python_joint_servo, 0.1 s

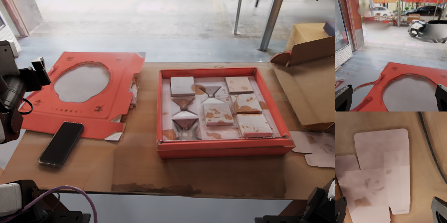R joints -37 92 61 -58 3 61, 213 -482 81, -2 -5 -100, -99 15 2, 88. L joints 17 62 19 42 5 0, 347 404 239, 98 21 -2, 22 -98 1, 86. Camera -152 -14 579, 69 4 -73, 3 -100 -3
right.servo_j([-0.643, 1.613, 1.065, -1.016, 0.052, 1.069])
right.gripper.move(0.088)
left.servo_j([0.305, 1.085, 0.333, 0.729, 0.084, -0.004])
left.gripper.move(0.086)

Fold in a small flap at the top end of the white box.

right.servo_j([-0.715, 1.669, 1.134, -1.032, 0.022, 0.922])
